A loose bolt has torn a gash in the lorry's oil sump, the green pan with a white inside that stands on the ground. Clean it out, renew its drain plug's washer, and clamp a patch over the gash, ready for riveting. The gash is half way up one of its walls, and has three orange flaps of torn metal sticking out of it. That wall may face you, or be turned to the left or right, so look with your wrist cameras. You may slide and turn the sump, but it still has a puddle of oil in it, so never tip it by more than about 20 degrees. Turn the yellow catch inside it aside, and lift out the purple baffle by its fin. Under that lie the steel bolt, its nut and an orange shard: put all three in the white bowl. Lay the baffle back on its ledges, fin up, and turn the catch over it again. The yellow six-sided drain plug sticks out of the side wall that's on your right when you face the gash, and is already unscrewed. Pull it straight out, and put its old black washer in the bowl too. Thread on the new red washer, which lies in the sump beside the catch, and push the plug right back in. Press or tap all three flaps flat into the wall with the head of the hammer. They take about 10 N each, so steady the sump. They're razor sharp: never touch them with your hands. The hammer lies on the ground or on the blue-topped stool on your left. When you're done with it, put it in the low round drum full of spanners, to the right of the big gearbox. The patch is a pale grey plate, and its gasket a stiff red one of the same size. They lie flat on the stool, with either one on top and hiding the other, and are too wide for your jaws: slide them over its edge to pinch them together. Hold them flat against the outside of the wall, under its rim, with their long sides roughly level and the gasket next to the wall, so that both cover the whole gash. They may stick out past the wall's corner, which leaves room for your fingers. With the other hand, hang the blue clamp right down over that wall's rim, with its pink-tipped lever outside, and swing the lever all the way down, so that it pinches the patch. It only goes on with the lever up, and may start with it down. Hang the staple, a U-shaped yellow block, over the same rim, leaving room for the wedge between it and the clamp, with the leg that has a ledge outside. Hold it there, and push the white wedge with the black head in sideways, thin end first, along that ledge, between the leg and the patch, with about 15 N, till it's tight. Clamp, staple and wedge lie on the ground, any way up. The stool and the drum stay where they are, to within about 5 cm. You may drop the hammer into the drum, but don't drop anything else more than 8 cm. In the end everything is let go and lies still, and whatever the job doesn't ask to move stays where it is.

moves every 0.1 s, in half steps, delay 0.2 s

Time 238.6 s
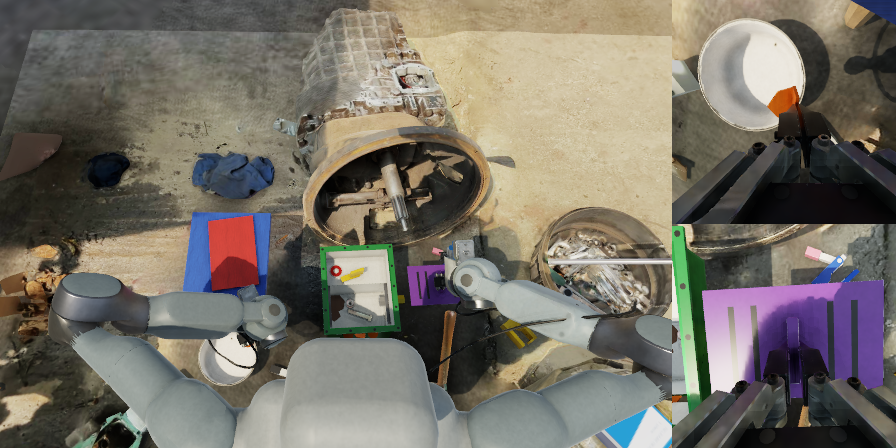C568 R564843347495597526600503506008e632728279 L436854310476597501586521546002e380730300

L480510486
L480510486499500497498
L480512486
L479512488499498497498
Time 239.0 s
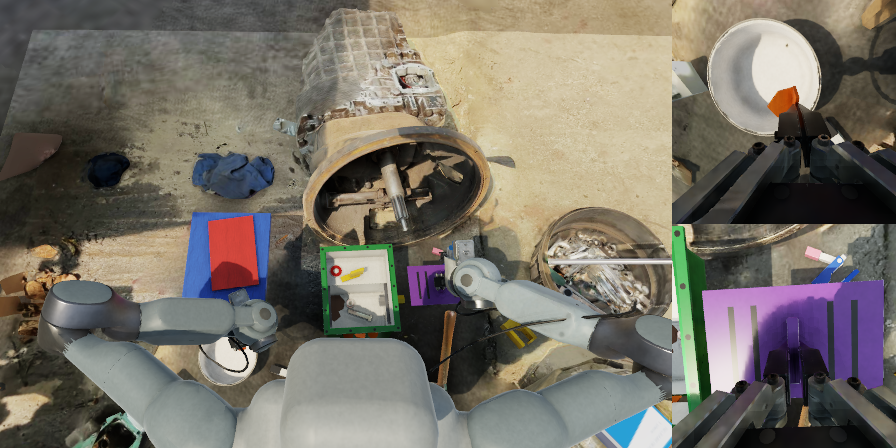C568 R564843347495597526600503506008e632728279 L431856308477597501586520546002e377729296

L481514489
L479514488
L481516489
L481516489499500497498
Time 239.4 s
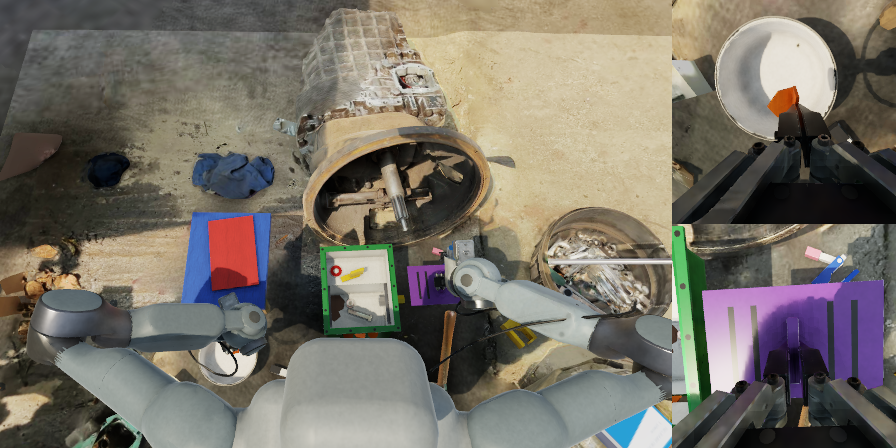C568 R564843347495597526600503506008e632728279 L426859306478597501586519547002e374728292

L481514489
L477514487500498500498
L481514489
L488520492
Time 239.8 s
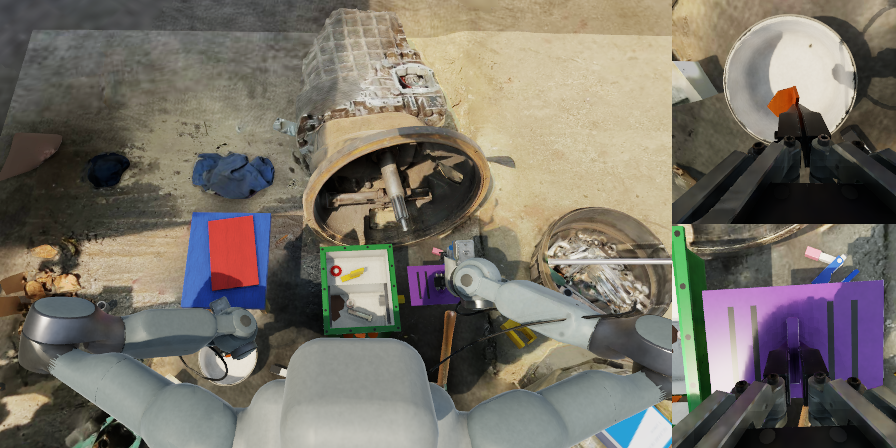C568 R564843347495597526600503506008e632728279 L421862304478598501586519548002e372728289

L495526493e498514490
L496530494499500497498e500518491
L498528495
L495528497
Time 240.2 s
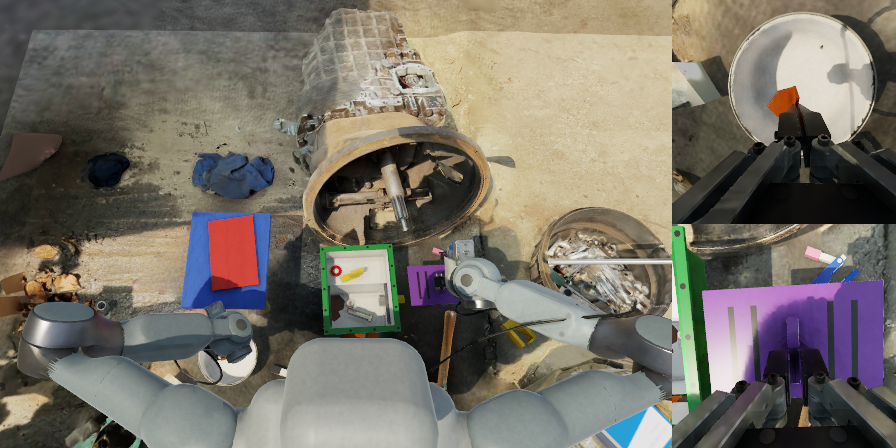C568 R564843347495597526600503506008e632728279 L418867303479598500585519549002e372730287

L497528496
L498528495
L498526495
L502524496
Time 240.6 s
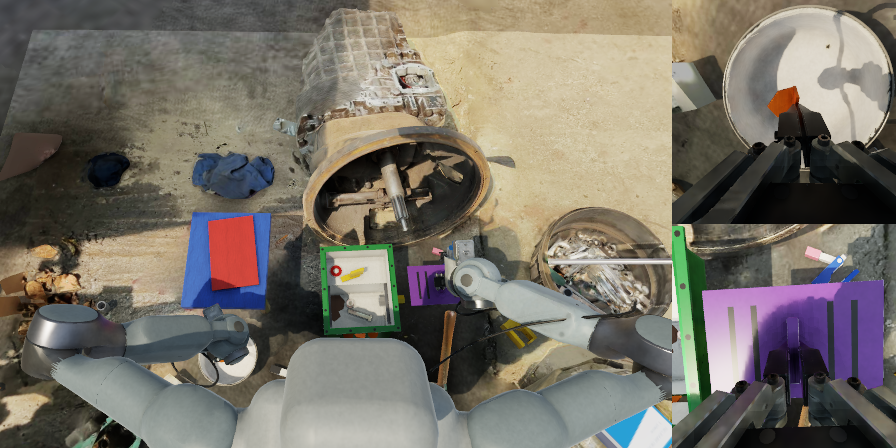C568 R564843347495597526600503506008e632728279 L416872302479598500585518549002e372732287

L504524497
L507522499
L506520496e504516497
L507518499e503516495
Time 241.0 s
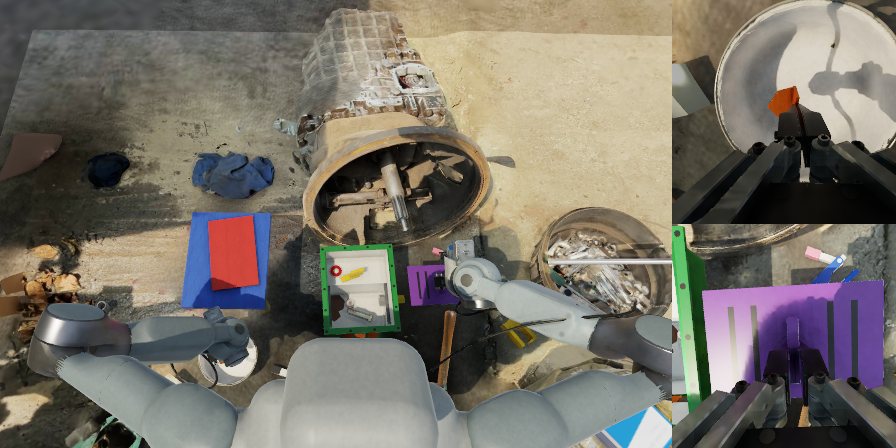C568 R564843347495597526600503506008e632728279 L416877302479598500585519549002e373735288

L508516497
L508514502
L508512502
L508510502
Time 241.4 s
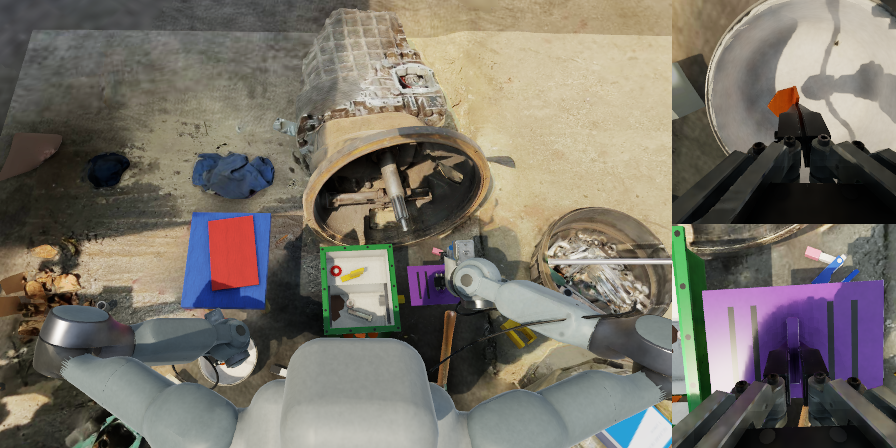C568 R564843347495597526600503506008e632728279 L416880302479598500585519549002e374738288

L509510500
L510510498
L510510498
L509510500
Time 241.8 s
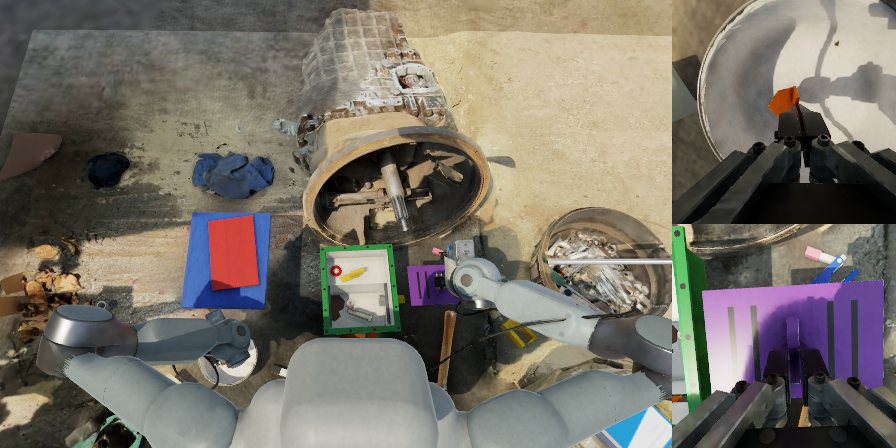C568 R564843347495597526600503506008e632728279 L415882302478598500585519549002e375739289

L509510500
L509510500
L509510500
L509510500
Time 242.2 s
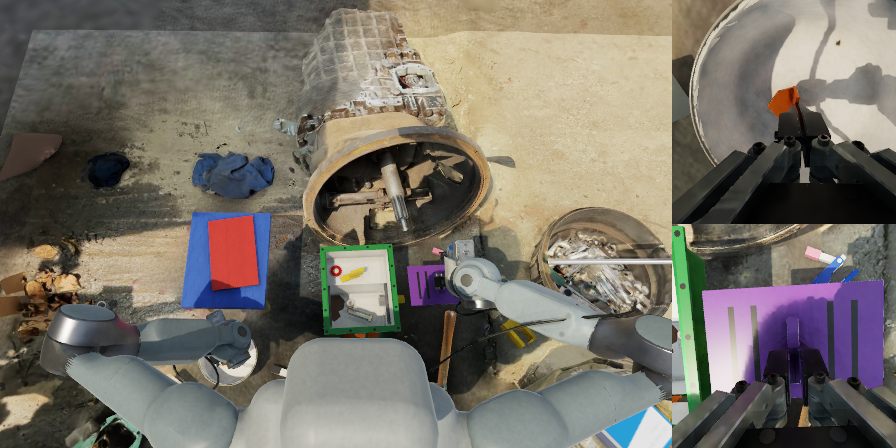C568 R564843347495597526600503506008e632728279 L415884302478598500585519549002e376740289

L509510500
L510510498
L509506500
L509502500
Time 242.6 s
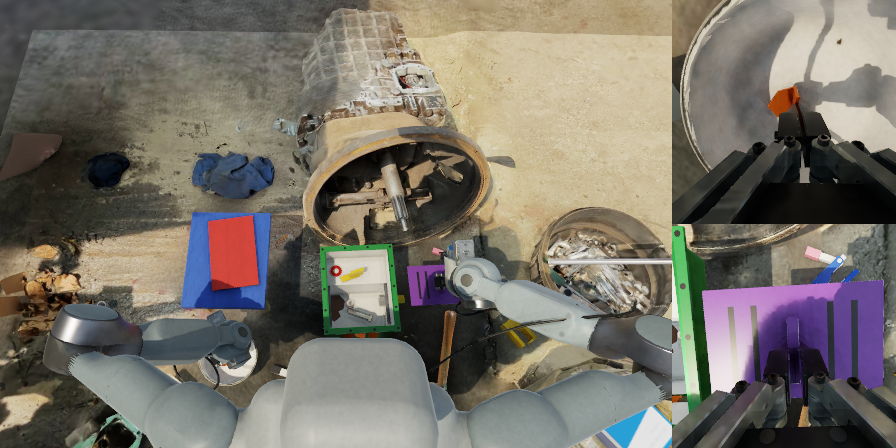C568 R564843347495597526600503506008e632728279 L415886302478598500585519549002e376741290

L509500500
L509500500
L509500500
L509500500
L507500499
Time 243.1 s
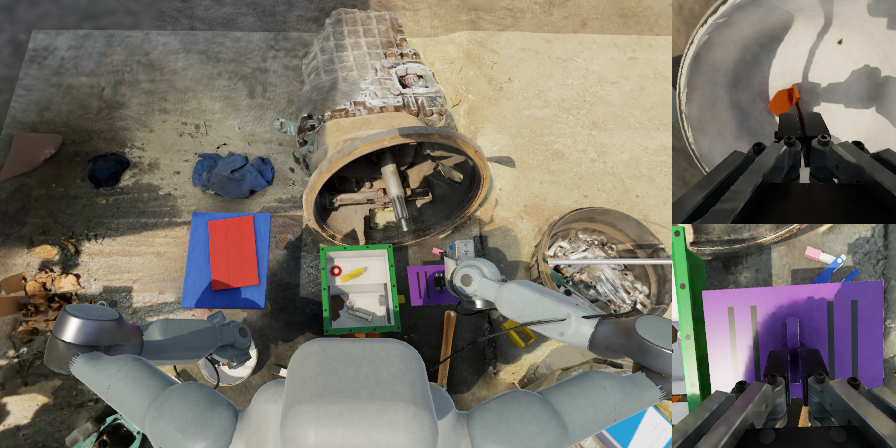C568 R564843347495597526600503506008e632728279 L416886302479598500585519549002e377741290

L504500500
hold
hold
L501500498500500500528
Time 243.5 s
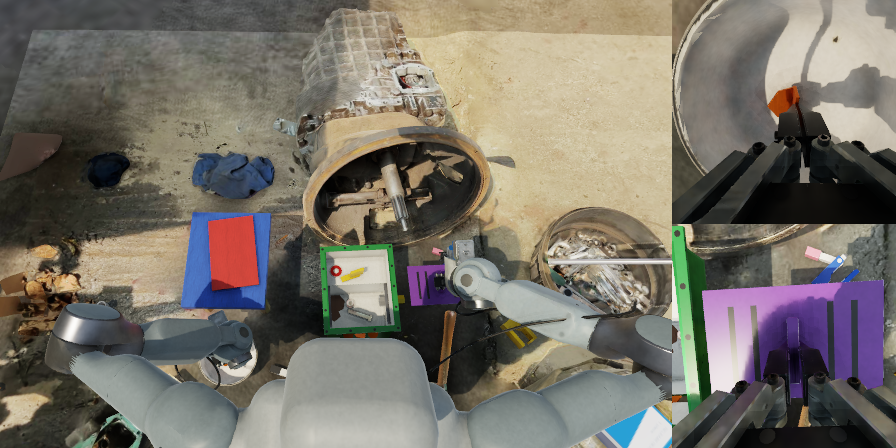C568 R564843347495597526600503506008e632728279 L416886302479598500585518549002e377742290

L501500498500500500528
L500500500500500500522
L500500500500500500506
hold
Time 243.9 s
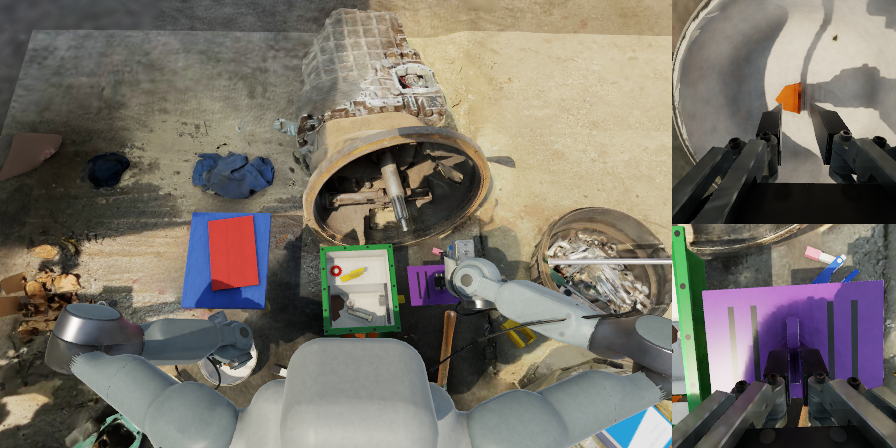C568 R564843347495597526600503506008e632728279 L417886302479598500585518549028e377741290

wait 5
L500452500
L500406500
L514388511503498495500
L531390515503498490500e460450441
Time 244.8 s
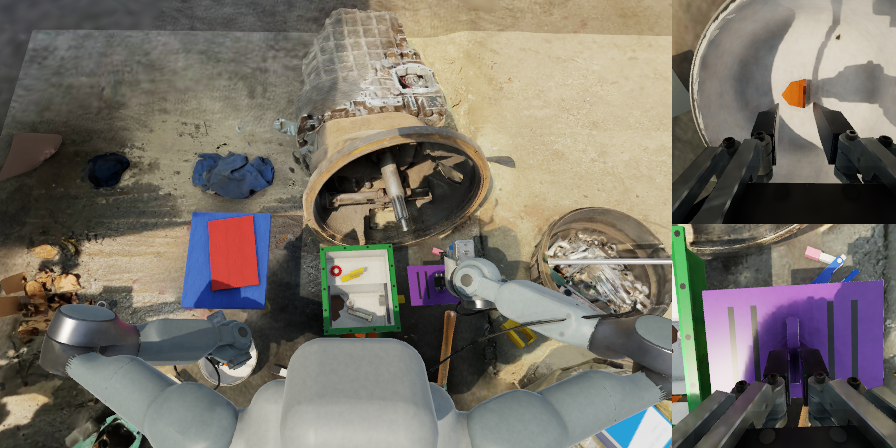C568 R564843347495597526600503506008e632728279 L415877302478598499585519549029e374737287

L532428516503498490500e474474457
L532468516503496490500
L525484508502496492500
L521484517503496493500
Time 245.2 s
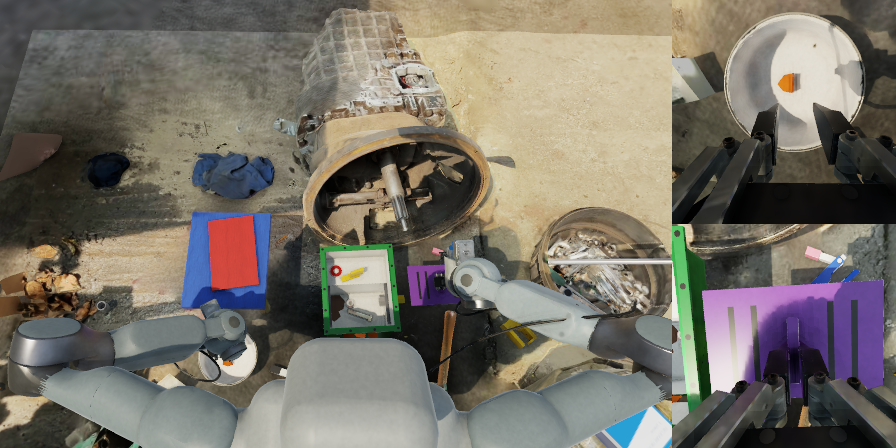C568 R564843347495597526600503506008e632728279 L422863303485599500585513551029e368729280

L523484513502496492500
L524484516502498492500
L522484515503498495500
L520486514503496495500
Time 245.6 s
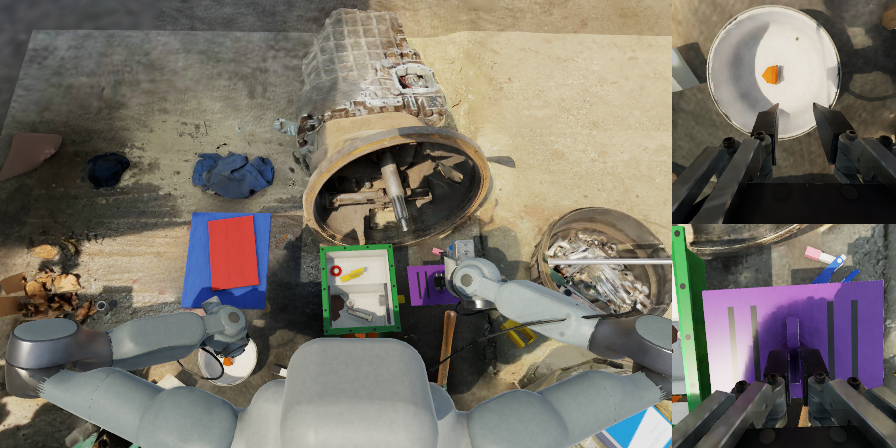C568 R564843347495597526600503506008e632728279 L427859306491600501584507553029e368729279

L522488515502496492500
L523488518502496492500
L521488517503496493500
L524488516503496493500e498506490
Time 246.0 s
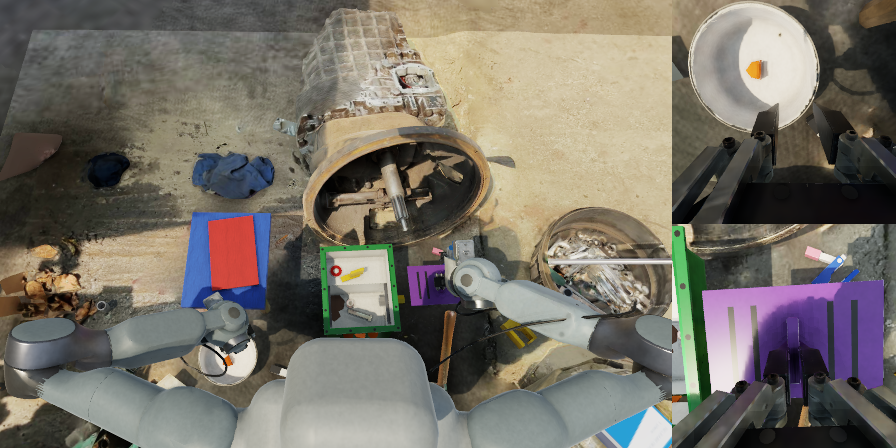C568 R564843347495597526600503506008e632728279 L432857308496600502583503556029e367729279

L524488514502496492500
L524490509500496491500
L523490511502496492500
L521492512501496494500
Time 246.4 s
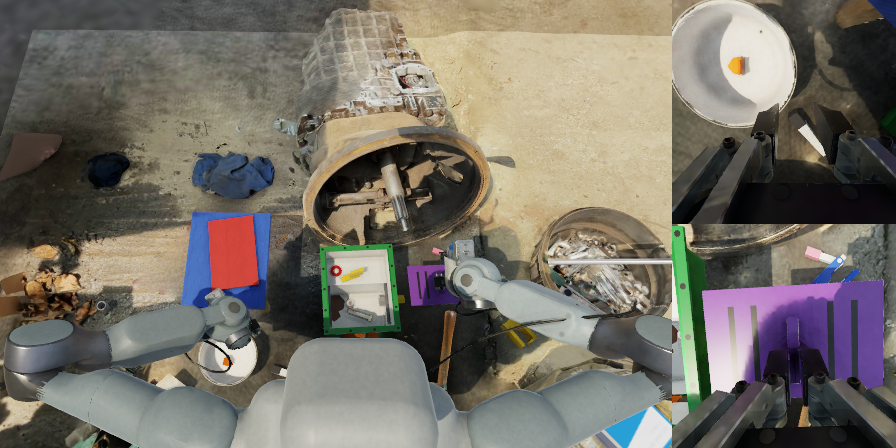C568 R564843347495597526600503506008e632728279 L437855311501600502582498558029e367729278

L521492512501496494500
L524490516503496493500
L524490516503496495500
L527490513501496494500e501514494
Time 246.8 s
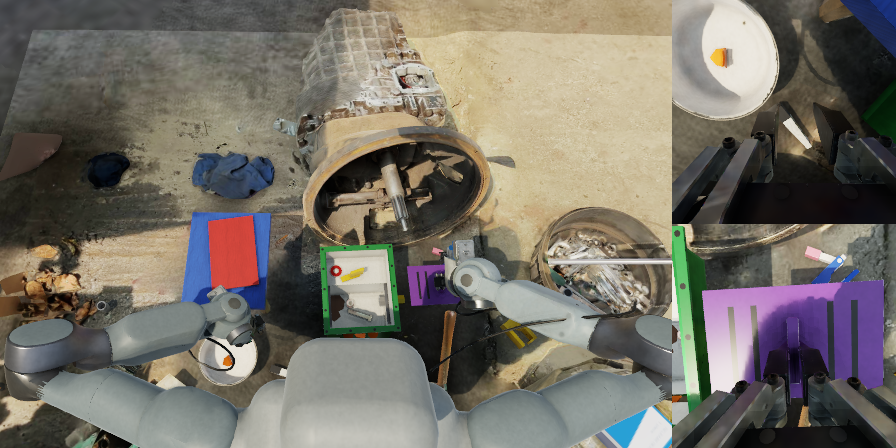C568 R564843347495597526600503506008e632728279 L441854313506600504580493560029e368730278

L526490515502496492500e500514491
L523492511502496492500
L522492510501496494500
L522492510501496494500
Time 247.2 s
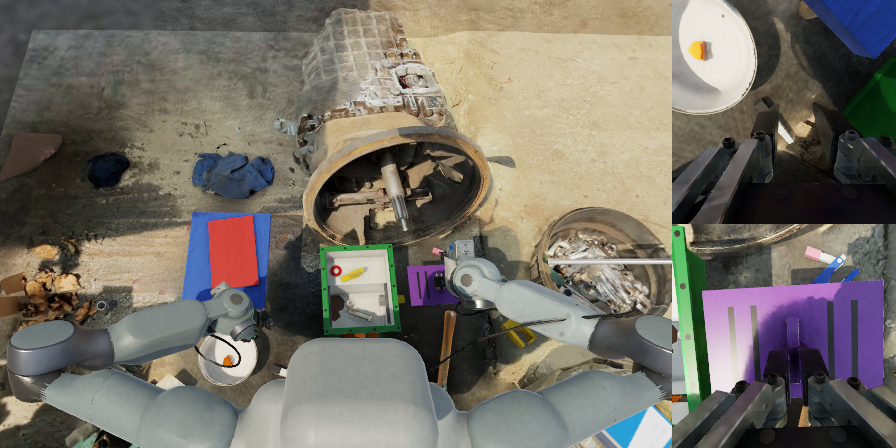C568 R564843347495597526600503506008e632728279 L447852316512599505577488563029e368731278

L525492512501496494500
L525494512500496496500
L525494512500496496500e504522495
L523494513500496496500e504524491
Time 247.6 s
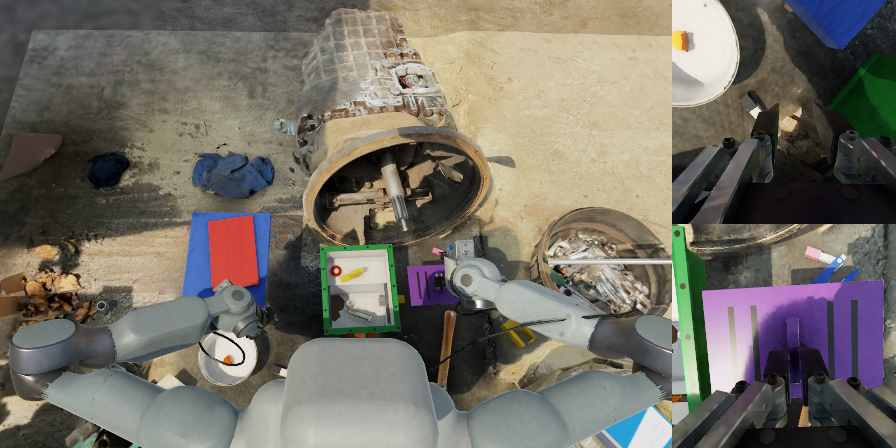C568 R564843347495597526600503506008e632728279 L453850318516599505575485565029e369733279

L524494509501494494500
L526494510501494494500
L526494510500496496500
L525494512500496496500
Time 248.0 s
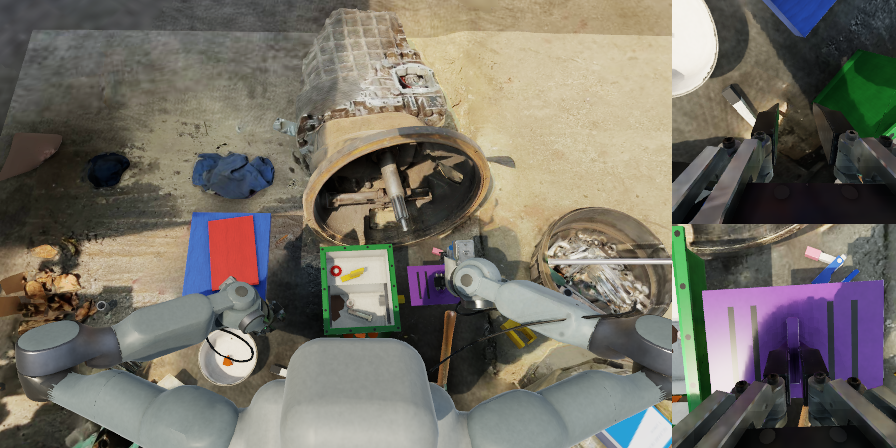C568 R564843347495597526600503506008e632728279 L457849320519598506572482567029e370736279

L523496511499494497500e508526497
L523496511499494497500e509532495
L526498510499494497500
L523498511499494497500
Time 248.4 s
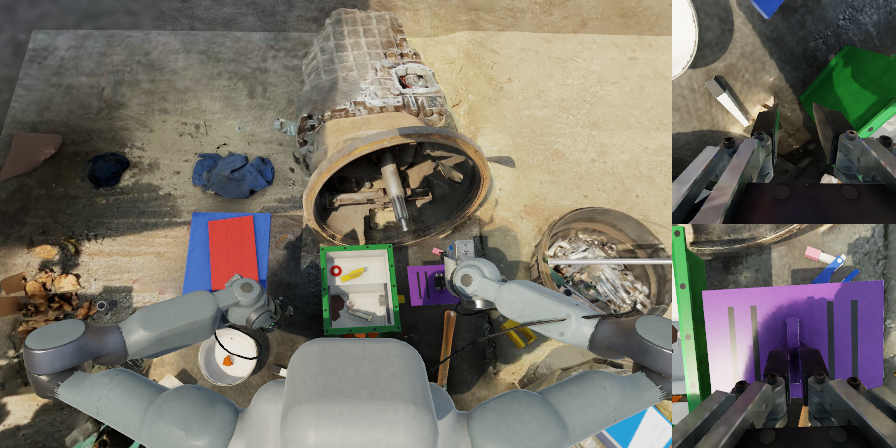C568 R564843347495597526600503506008e632728279 L463848321522597506569480570029e371740280

L526496510499494497500
L524498509499494497500e512532497
L526498510499496497500e514538494
L522498509499494497500
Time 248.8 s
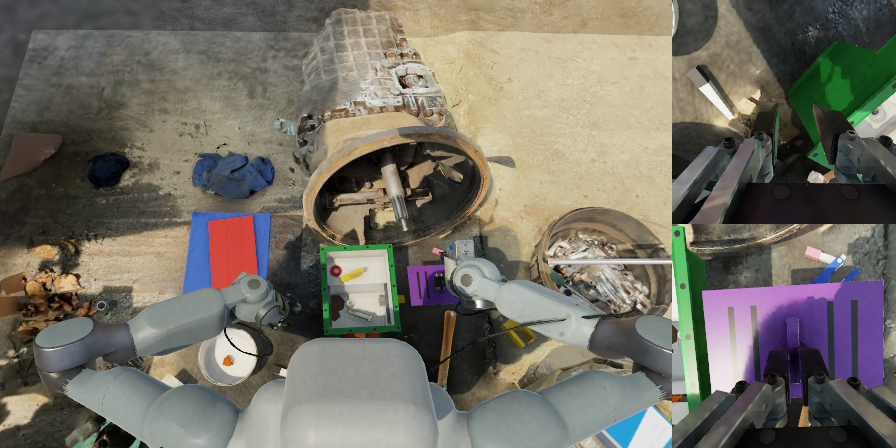C568 R564843347495597526600503506008e632728279 L469847324523597506566479572029e374744282

L522498510498494499500
L523500507497494501500
L528498511498494499500e522540500
L527498513498494499500e523544493
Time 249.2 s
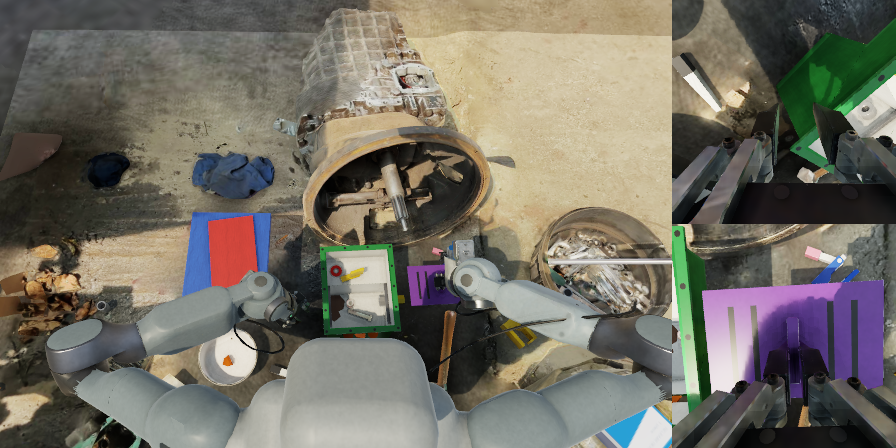C568 R564843347495597526600503506008e632728279 L474847325524597506563480575029e377750282

L527502509496492498500
L525500508498492499500
L524500509497494501500
L522500509497496501500e527536500
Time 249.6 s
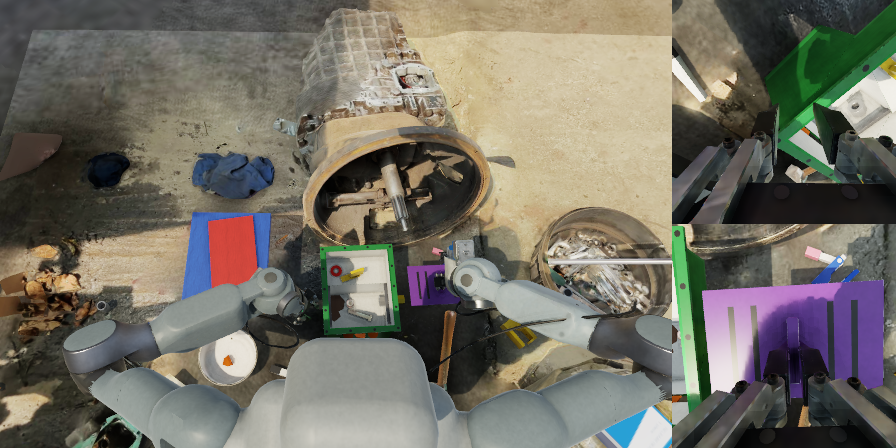C568 R564843347495597526600503506008e632728279 L481846326525597505558481579029e383758283

L523500511497494501500e529540496
L526504506496492500500
L527502509496492503500
L524502509496492503500
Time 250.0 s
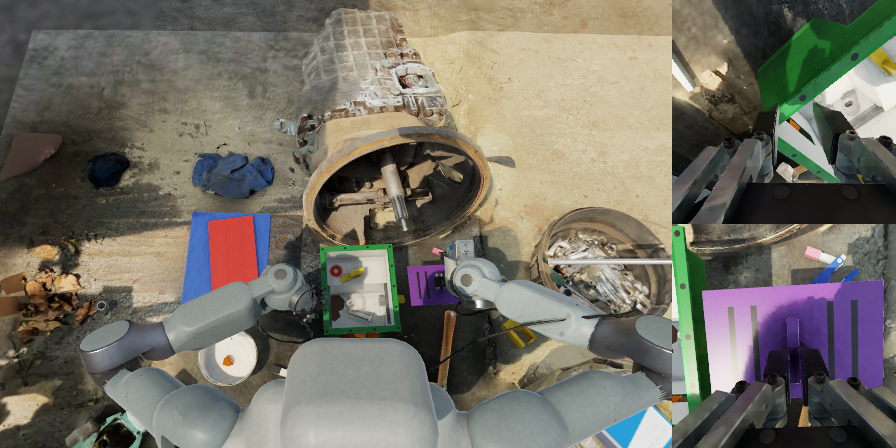C568 R564843347495597526600503506008e632728279 L486846328524597504555483582029e388764285

L526502510497494501500e531526510
L522504509496494503500e531526508
L525504508495492502500
L522502509496494503500
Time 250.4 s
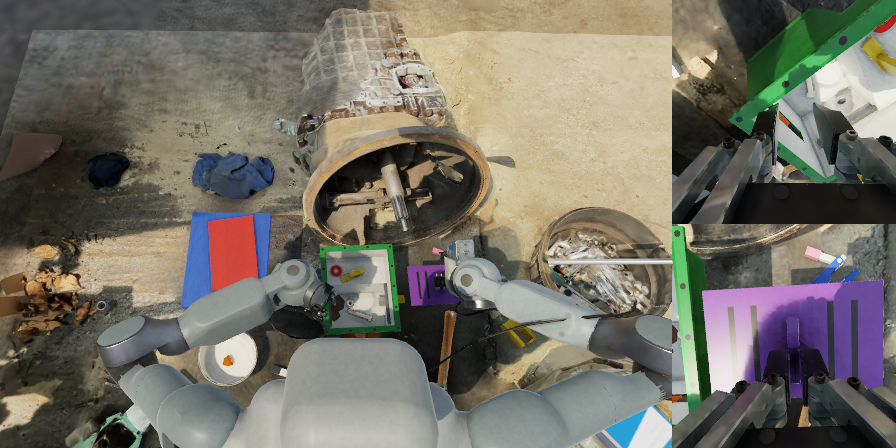C568 R564843347495597526600503506008e632728279 L492847329523597502551487585029e394768288

L522502510496494503500
L524502509496494503500
L524504509496492503500
L524504509496492503500
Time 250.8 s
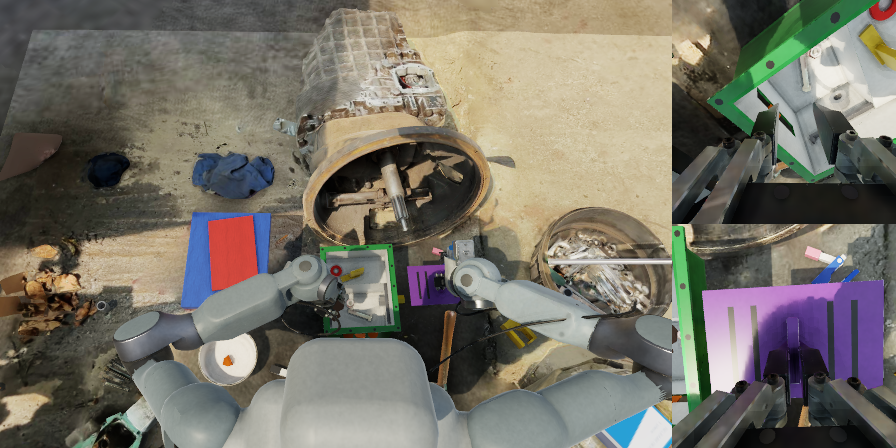C568 R564843347495597526600503506008e632728279 L498847330521598500547490588029e400771291

L524504509496494503500
L523504511496494503500
L523504511496494505500
L522504510496494503500
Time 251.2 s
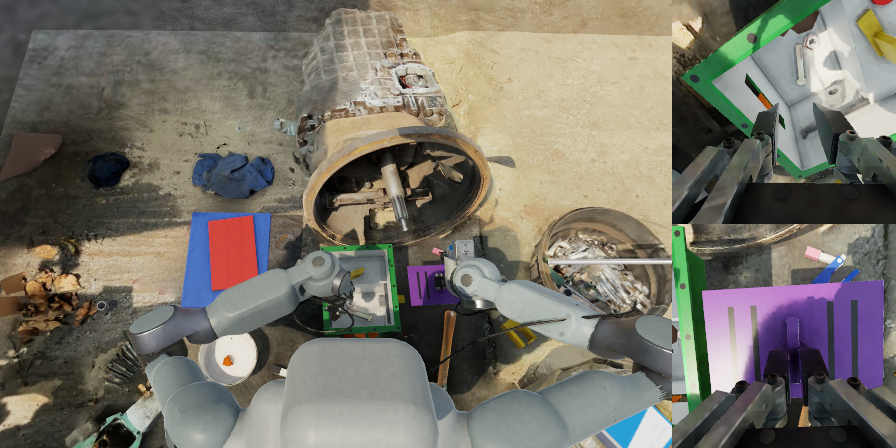C568 R564843347495597526600503506008e632728279 L504848331520598498543494590029e407773295

L520510510496494503500
L516518508496494503500
L519520507498494504500
L518520509498494504500
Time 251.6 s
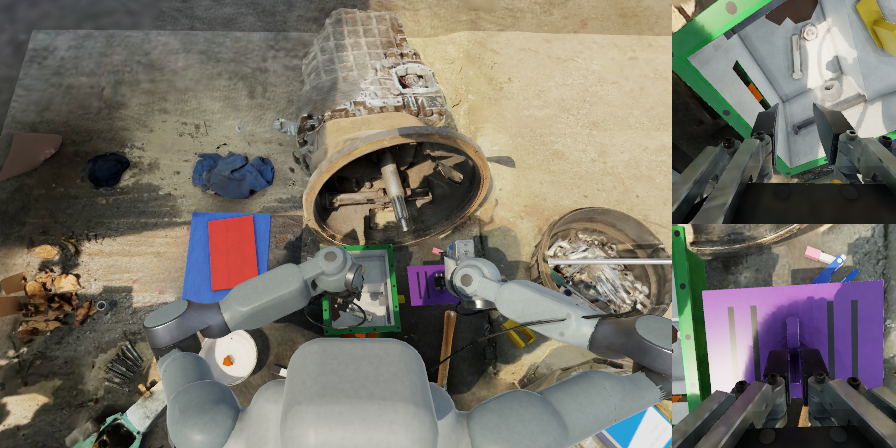C568 R564843347495597526600503506008e632728279 L509850332519598496539496592029e413775297

L519520507496494503500
L518520509496494503500
L518520509496494503500
L514518507496496503500
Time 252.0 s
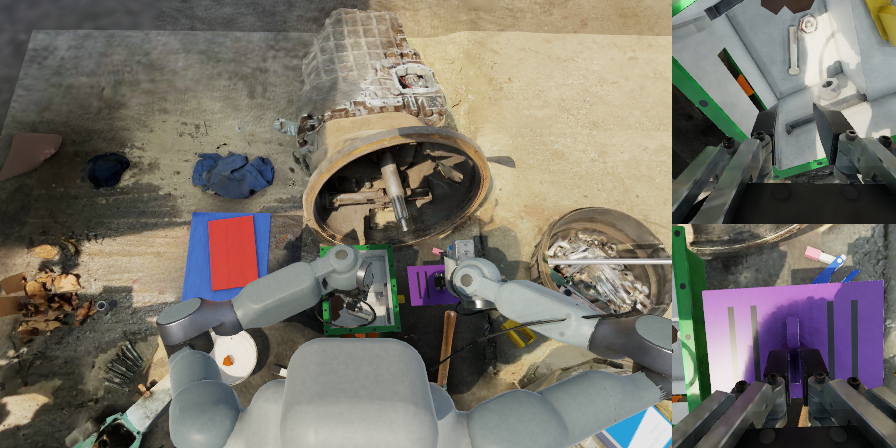C568 R564843347495597526600503506008e632728279 L513853333518598494535499593029e418776299

L505522504
L500528504
L500532500499498502500
L501532498
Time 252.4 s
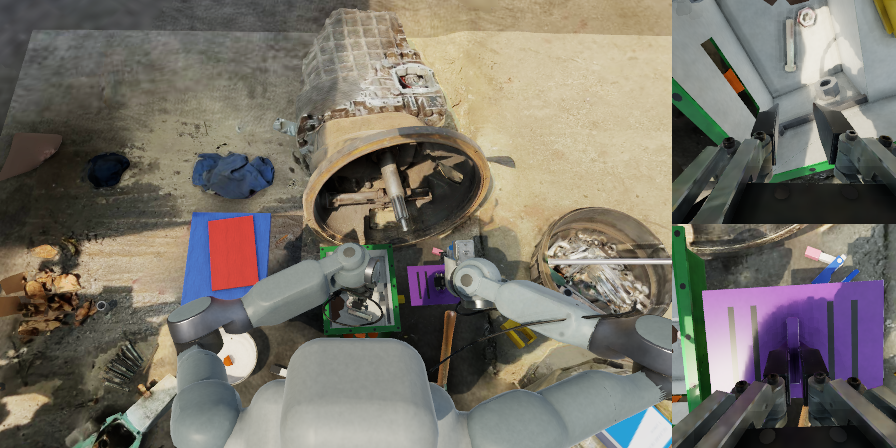C568 R564843347495597526600503506008e632728279 L515857334517598494534500594029e422778299

L500532500
L498532499e510516483
L498532499499498502500e513518482
L501530498
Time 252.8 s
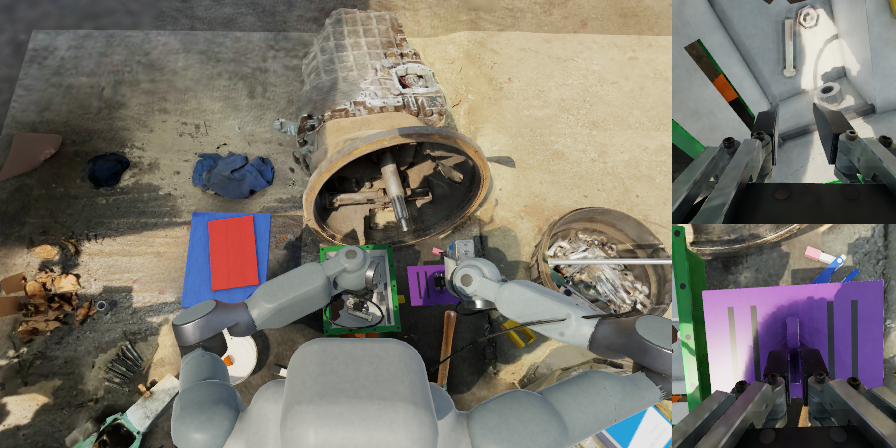C568 R564843347495597526600503506008e632728279 L516864334516598493534501594029e424780297

L497526501
L496524500
L496522500
L497520501
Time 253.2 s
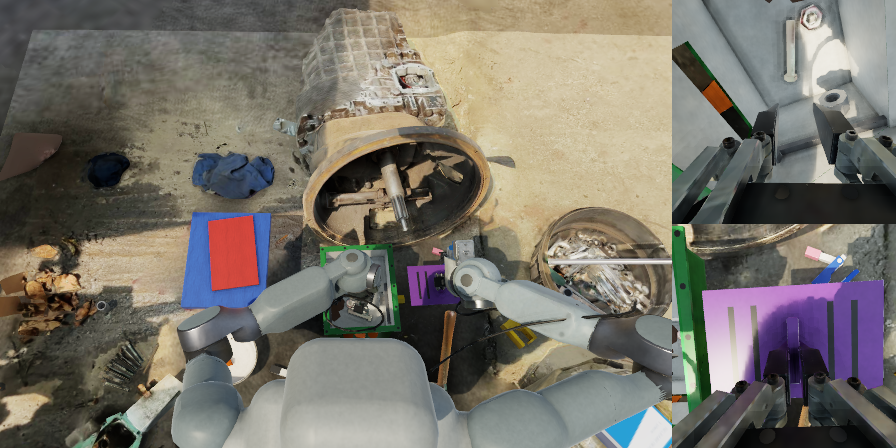C568 R564843347495597526600503506008e632728279 L516868334516598493533501594029e426782295

L497518501
L497516501
L497516501
L497514501
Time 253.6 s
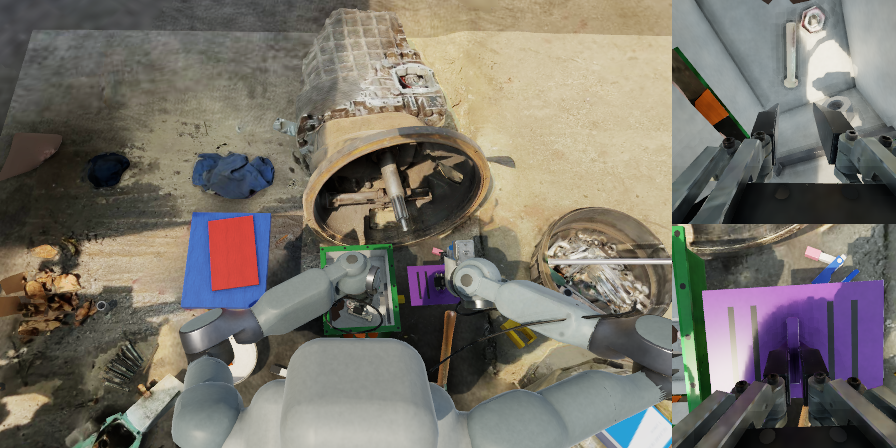C568 R564843347495597526600503506008e632728279 L516872334516598493533501594029e427783294

L498512499
L498512499
L497512501
L497512501
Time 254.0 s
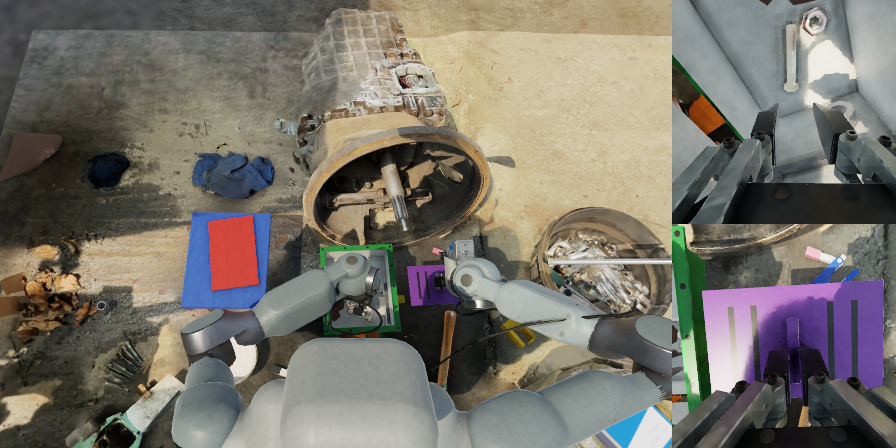C568 R564843347495597526600503506008e632728279 L515874334516598493533501594029e427784293

L498510499
L498510499
L498510499
L498512499
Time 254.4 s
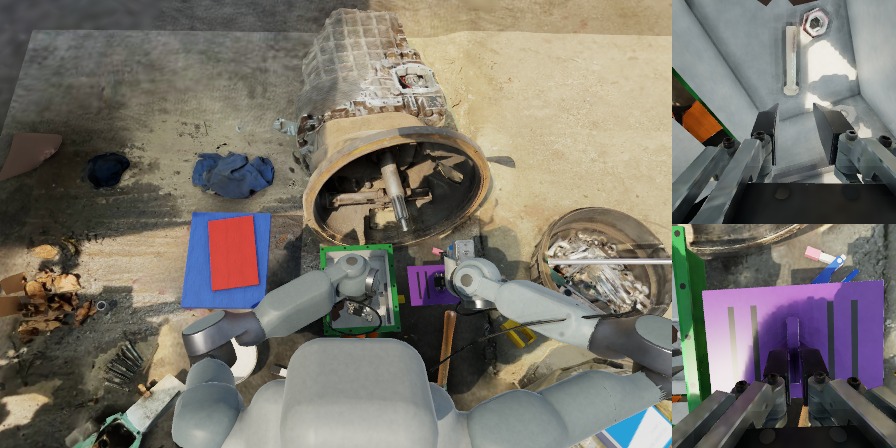C568 R564843347495597526600503506008e632728279 L515876334516598493533501594029e428784293

L498512499
L498512499
L497508501
L498504499
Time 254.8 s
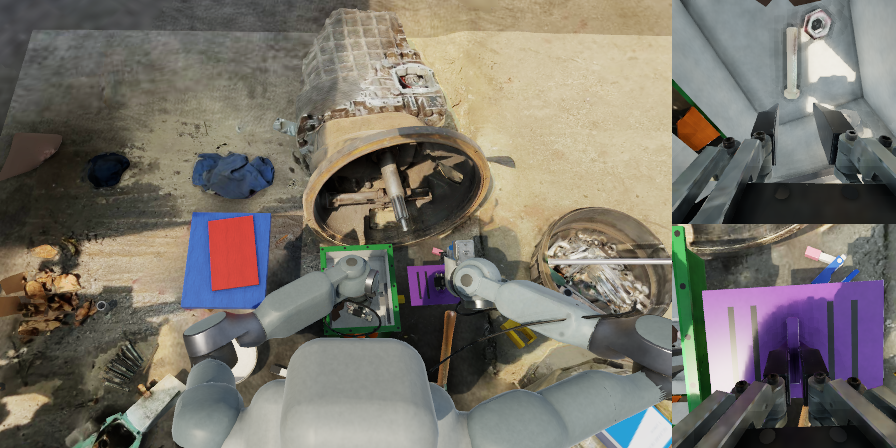C568 R564843347495597526600503506008e632728279 L515878334516598493533501594029e428784292

hold
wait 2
L497510501
L497518501
L496522498
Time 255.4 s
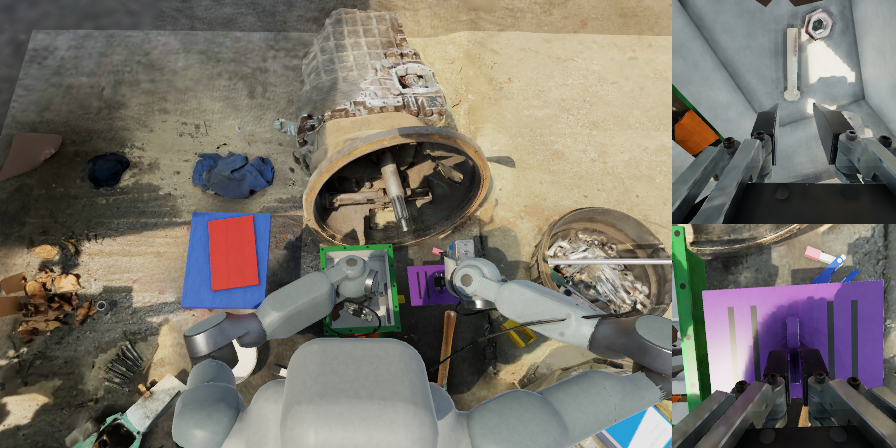C568 R564843347495597526600503506008e632728279 L515879334516598493533501594029e429785292

L499518497
L498516499
L498514499
L498514499
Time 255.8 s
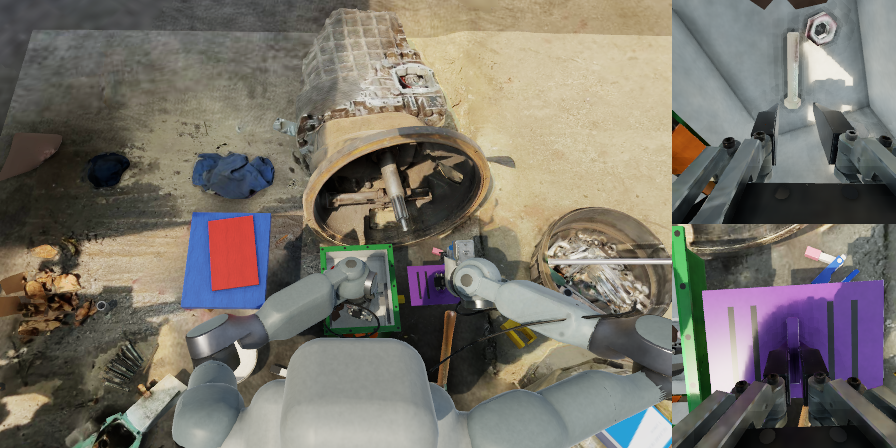C568 R564843347495597526600503506008e632728279 L515882334516598493533501594029e430785291

L498512499e508508488
L500512500e508508488
L499512497
L498510499
